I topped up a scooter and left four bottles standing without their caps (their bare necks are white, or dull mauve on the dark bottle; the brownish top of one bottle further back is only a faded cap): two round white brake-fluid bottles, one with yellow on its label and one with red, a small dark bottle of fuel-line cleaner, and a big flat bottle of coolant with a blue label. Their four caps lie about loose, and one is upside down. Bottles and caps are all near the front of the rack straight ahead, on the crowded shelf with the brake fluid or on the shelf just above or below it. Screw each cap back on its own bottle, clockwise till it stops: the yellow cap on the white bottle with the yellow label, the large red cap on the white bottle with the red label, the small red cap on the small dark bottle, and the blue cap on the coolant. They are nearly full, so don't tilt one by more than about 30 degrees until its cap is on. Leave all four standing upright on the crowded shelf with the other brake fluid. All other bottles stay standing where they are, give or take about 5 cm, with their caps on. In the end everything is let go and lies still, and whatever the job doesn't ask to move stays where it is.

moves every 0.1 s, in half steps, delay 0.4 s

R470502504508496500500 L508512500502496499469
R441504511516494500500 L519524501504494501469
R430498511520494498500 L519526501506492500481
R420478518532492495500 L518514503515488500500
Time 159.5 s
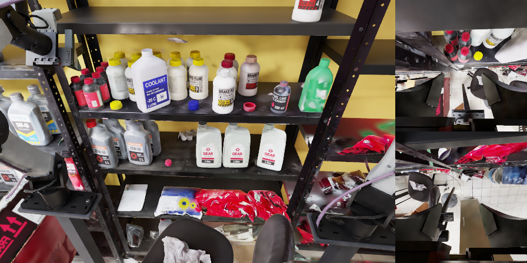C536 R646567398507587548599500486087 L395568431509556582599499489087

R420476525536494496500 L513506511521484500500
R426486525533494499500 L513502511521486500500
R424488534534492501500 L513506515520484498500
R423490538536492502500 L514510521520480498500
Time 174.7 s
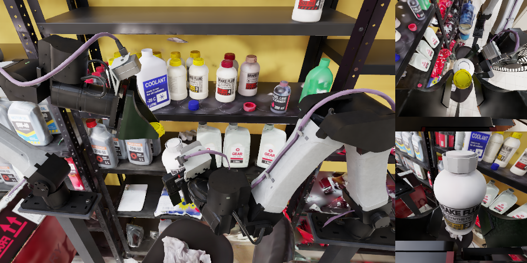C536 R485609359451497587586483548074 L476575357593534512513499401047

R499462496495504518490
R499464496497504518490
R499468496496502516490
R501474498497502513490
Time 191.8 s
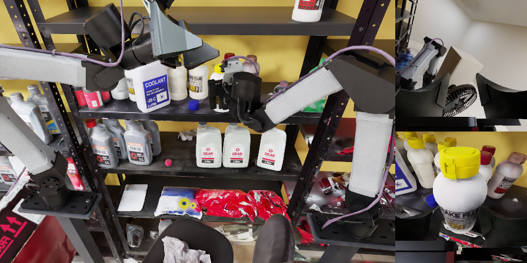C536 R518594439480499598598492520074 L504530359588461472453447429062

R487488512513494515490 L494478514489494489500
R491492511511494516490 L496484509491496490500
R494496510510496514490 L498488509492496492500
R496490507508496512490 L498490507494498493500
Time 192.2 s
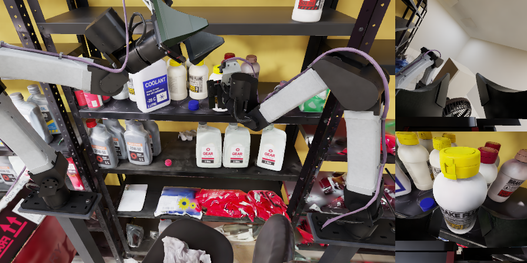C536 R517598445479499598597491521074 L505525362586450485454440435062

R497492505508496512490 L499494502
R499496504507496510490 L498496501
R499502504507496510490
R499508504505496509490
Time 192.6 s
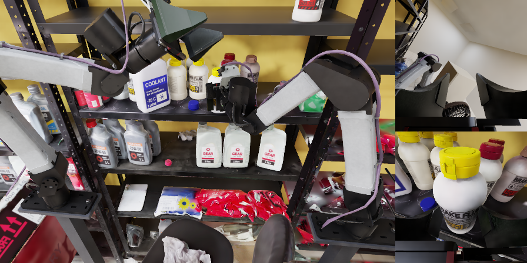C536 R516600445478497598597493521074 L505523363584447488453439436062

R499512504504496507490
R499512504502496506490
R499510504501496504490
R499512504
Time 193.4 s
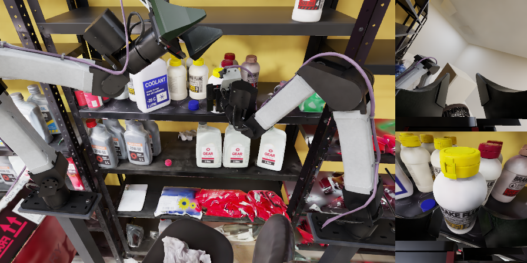C536 R516601446479492597598496521074 L504522364583445489452439437062

R499510504
R501510502
R501510502
R500510500
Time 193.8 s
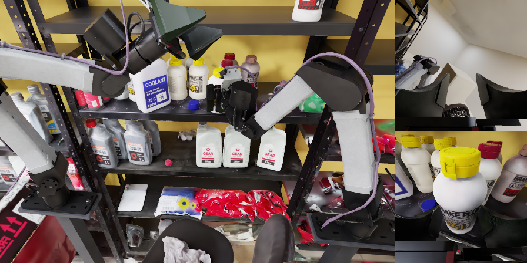C536 R516601446478491597598497521074 L504522364583445489452439437062

R500510500
R500510500
R500510500
R500510500
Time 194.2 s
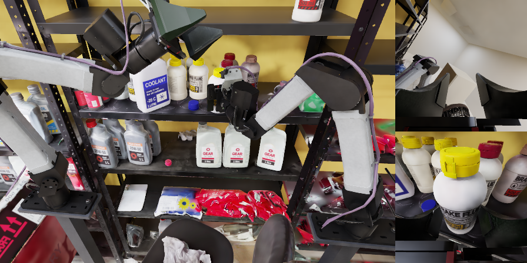C536 R516601446477491597597498523074 L504522364583445489452439437062

R500510500
R500508500
R500508500
R500508500
R500508500497500497514
R500508500497500497514
R500508500497500497513
R500510500
R502510499
R502510499
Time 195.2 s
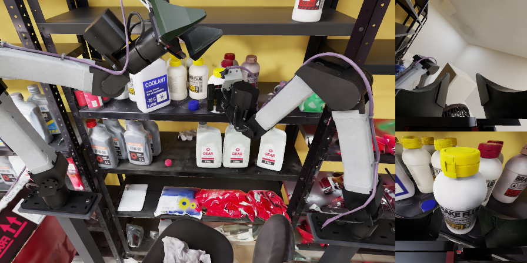C536 R516601446477491597597498523080 L504522364583445489452439437062

R502510499
R502510499
R502508499
R508502483
R514494469498504499500
R521484442
R528464423501506502500
R526440408505504505500
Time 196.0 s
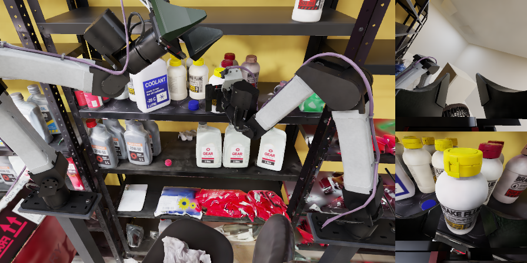C536 R516601446477491597597498523086 L504522364583446489452439437062

R523434406506504507500
R535452432499504502477
R542472457491504498477
R548488480482504495485
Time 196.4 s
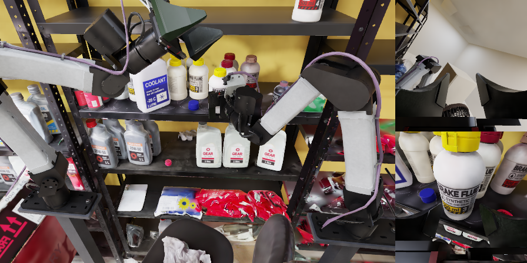C536 R519604439476496597597495524086 L504522364583446489452439437062

R547502489477500494500
R549512499473500491500
R546518500471496492500
R539518497468492490500
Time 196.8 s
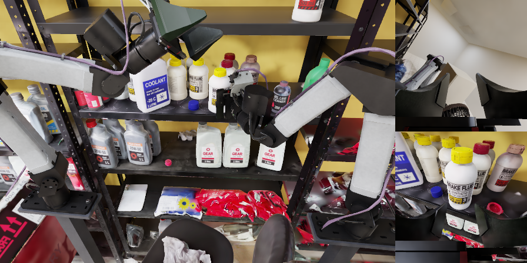C536 R521598429475496597597496525064 L504522364583446489452439437062

R533510499471490492500
R532500501471490494500
R530492502472490497500
R529488500470490498500
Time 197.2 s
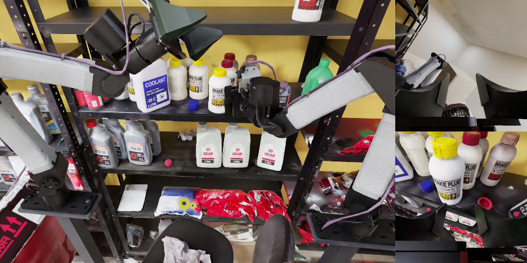C536 R529600430477510597597495524064 L504522364583446489452439437062

R531488500470490496500
R532488497468490497500
R535490492468490497500
R523486487477492498500
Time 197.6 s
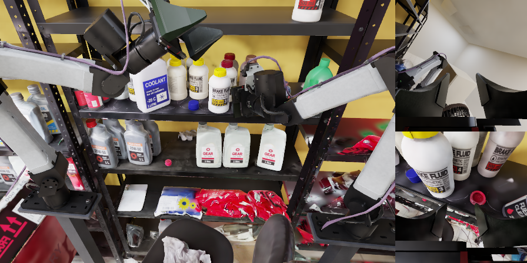C536 R536604432476527593596493527064 L504522364583446489452439437062

R521484486481492499500
R517480487484492500500
R521474492486494502500
R513470494492494502500
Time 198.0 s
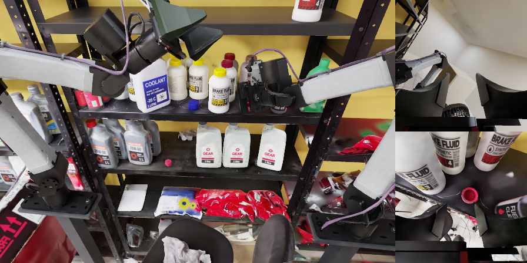C536 R542606434475543587595494530064 L504522364583446489452439437062

R510472493492494502500
R510474493492494500500
R513472496492496500500
R516474498491496498500
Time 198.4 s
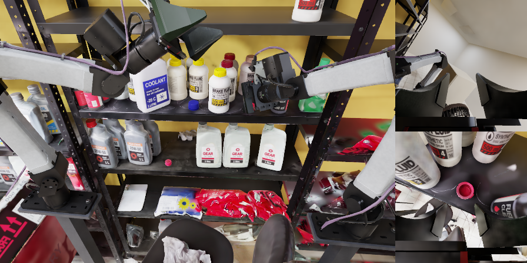C536 R545608433475553581595496532064 L504522364583446489452439437062

R513480496491494498500
R509484495495494497500
R503488495
R499488496
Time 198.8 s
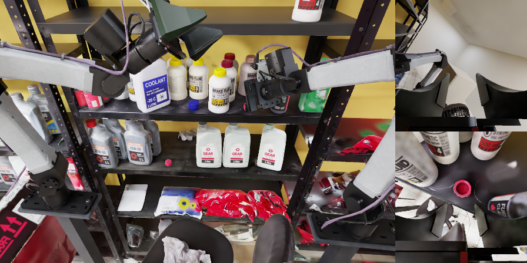C536 R548607433474557577594499533064 L504522364583446489452439437062

R498486499
R498484501
R498484501
R498486501
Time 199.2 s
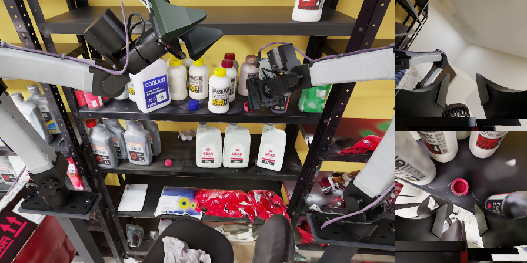C536 R549607433473561575594499534064 L504522364583446489452439437062

R500490500
R500490500
R500492500
R500492500
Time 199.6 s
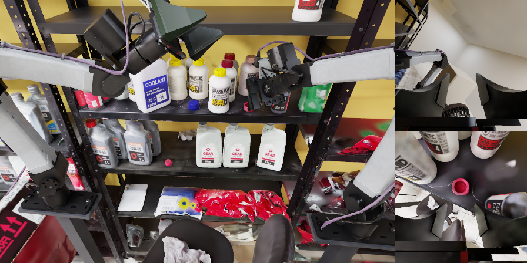C536 R549606432473561575594499535064 L504522364583446489452439437062

R500492500
R500492500
R500492500
R500492500
R500494500
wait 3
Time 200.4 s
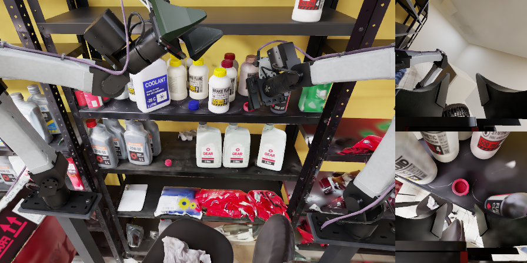C536 R549605432473561575593498536064 L504522364583446489452439437062

hold
R491504519502500501500
R483510536
R483510536
R483528542
R484538540
R483538542
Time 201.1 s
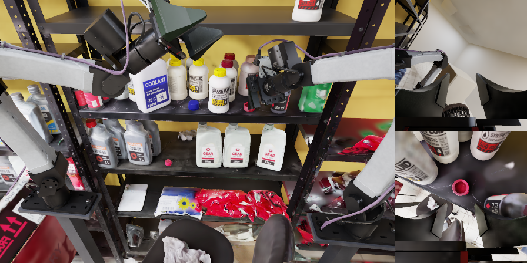C536 R549604433472560575593498536064 L504522364583446489452439437062

R487528535
R490524532
R492522531
R492528531
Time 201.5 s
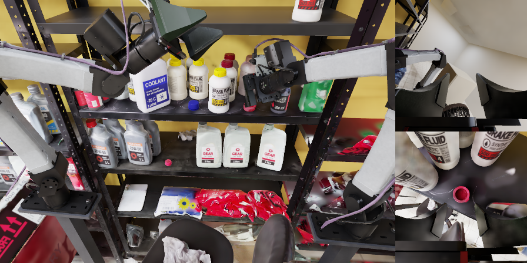C536 R546606437472560575593499536064 L504522364583446489452439437062

R492532529
R492532529
R490530530500500500500
R493526527
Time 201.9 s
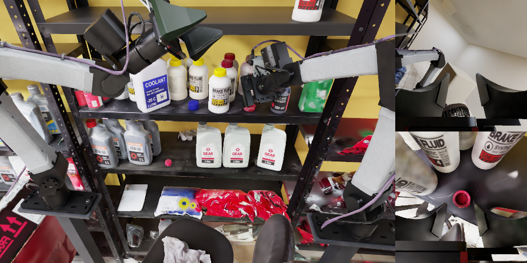C536 R545607440472559575593499536064 L504522364583446489452439437062

R494522523
R497520518
R496520516
R496522516
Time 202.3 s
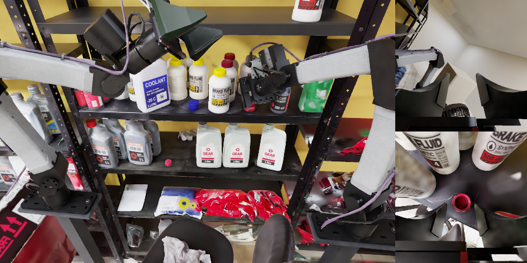C536 R545609442472560575593499536064 L504522364583446489452439437062

R498522515
R499518513
R498510509
R499502504
hold
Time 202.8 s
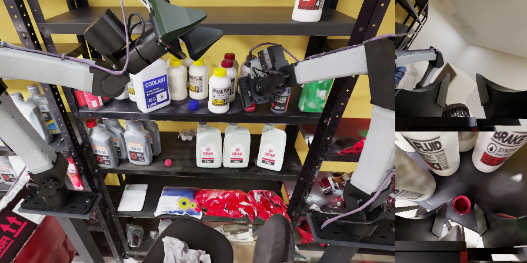C536 R544610443472559575593499536064 L504522364583446489452439437062

hold
hold
hold
hold
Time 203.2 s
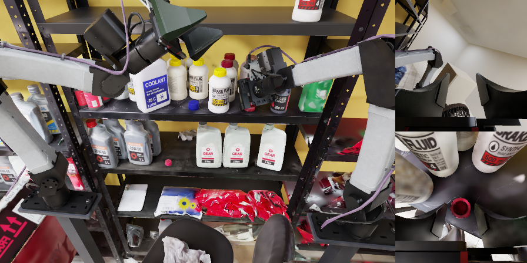C536 R544612444472559575594499535064 L504522364583446489452439437062

R499502498498500499460
R499502498498500499460
R499502498498500499460
R501504498498500499460
R501504496498500499460
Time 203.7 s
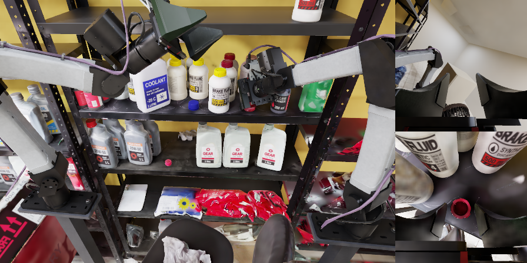C536 R544612444472559576593499536056 L504522364583446489452439437062

R501504496498500499460
R502492491501500502490
R501482489505500503490
R501466468507500502490
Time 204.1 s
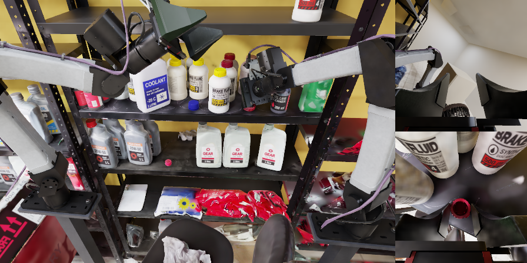C536 R544611445472559576593499536047 L504522364583446489452439437062

R502452449509500504490
R500440425517494501490
R492436411523486500490
R491456430518488499490
R492448442526486497490
R491438444533482499490
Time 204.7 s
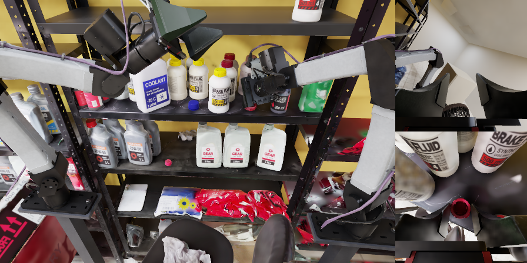C536 R545609442471557577593499536047 L504522364583446489452439437062

R488420435544478500490
R482398436551476504490
R480388445556476507490
R479392448556474507490
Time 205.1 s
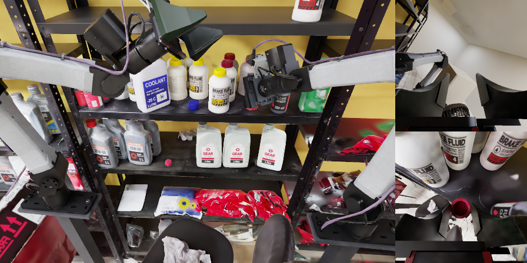C536 R543603432465552578590497543047 L504522364583446489452439437062

R478396446556474507490
R478396444557474509490
R474394439557472511490
R474392437557472511490
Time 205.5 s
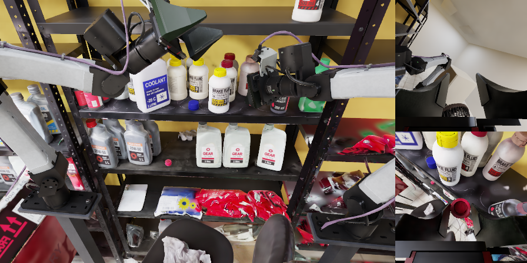C536 R540590421453535581583486554047 L504522364583446489452439437062

R473392433557472511490
R474392430557472511490
R477396427557474511490
R479396425558474513490
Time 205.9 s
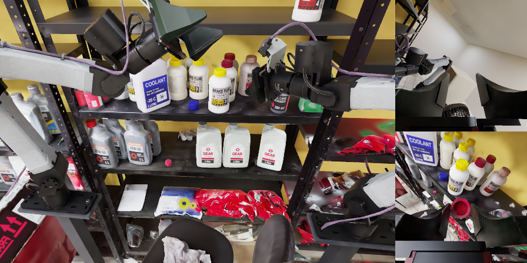C536 R538578414444516581577475558047 L504522364583446489452439437062

R478398421558474513490
R479398419558476513490
R480398414558476515490
R483400411558476515490
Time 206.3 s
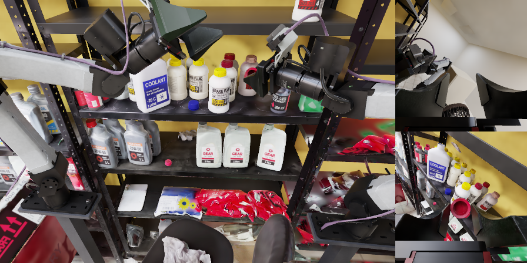C536 R533562404432492573569461561047 L505522364583446489452439437062

R485402411558478515490
R487406408558478515490
R486406406559480517490
R488406406559480519490
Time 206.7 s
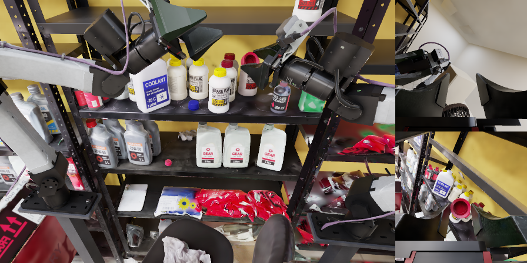C536 R528549394424473558563449558047 L504522364583446489452439437062

R487406404560480521490
R484408405559480519490
R481416410555482520490
R485420419552486521490
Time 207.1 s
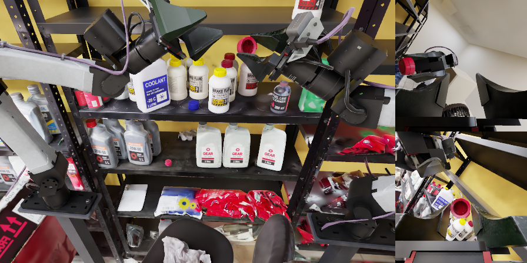C536 R523537382419457540559437551047 L504522364583446489452439437062

R491430430545488519490
R502446449532492516490
R503456458527494515490
R499466461523494514490
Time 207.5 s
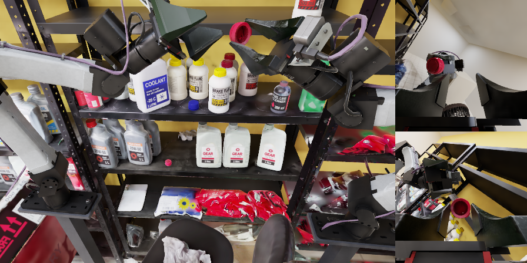C536 R516528370418446518556428541047 L505522364583446489452439437062

R492472463522494512490
R495474466520494511490
R500470469518494512490
R502474470515494510490
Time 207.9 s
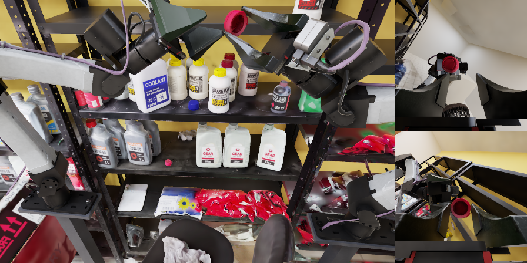C536 R513522364420441506558425532047 L505522364583446489452439437062

R502474470513494511490
R501478473513494509490
R503478474511496509490
R507480479508496508490
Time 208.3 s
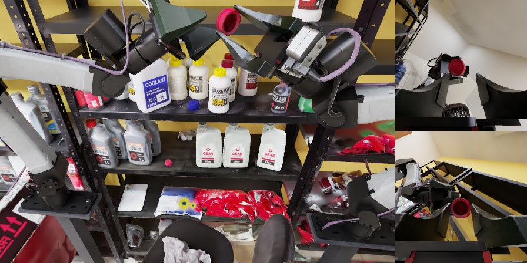C536 R510521361420440499558423527047 L504522364583446489452439437062

R512482482507496509490
R513482486504498507490
R513484486502498508490
R511484489502498508490
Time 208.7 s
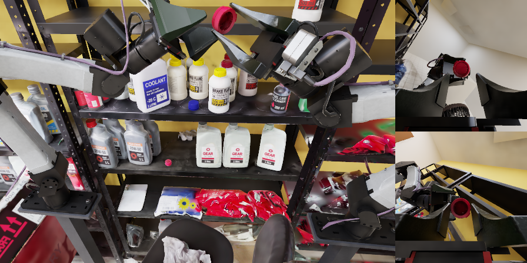C536 R508521359421439495558422524047 L505522364583446489452439437062

R512486490502498506490
R511488495
R507492496
R507492496
